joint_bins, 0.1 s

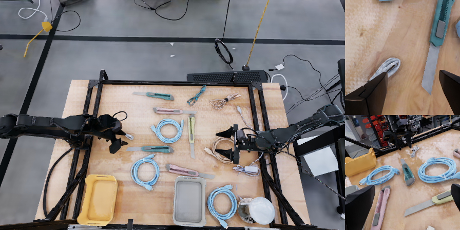R joints 22 29 2 15 27 24, -22 -192 144, 10 97 -20, 95 -15 -28, 80. L joints 9 42 15 -26 4 -18, 15 242 54, 1 -62 -78, -90 -34 26, 51. Camera -295 4 1033, 41 1 -91, 2 -100 0

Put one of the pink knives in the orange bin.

128 128 128 128 128 128 255 134 136 129 133 132 135 160
